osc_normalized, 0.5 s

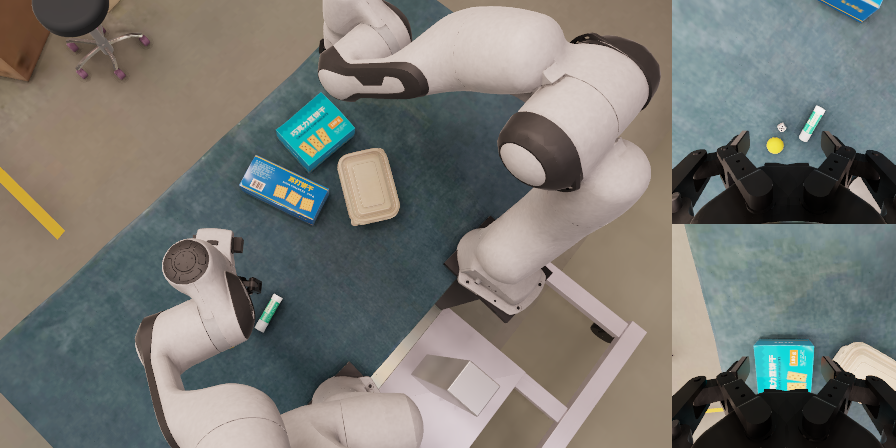R 515 -272 182, 0 0 -100, -100 5 0, 85. L 352 237 173, -1 2 -100, -75 -67 -1, 85. Camera 119 156 1233, 16 -16 -97, -71 -71 0

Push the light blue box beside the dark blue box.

done
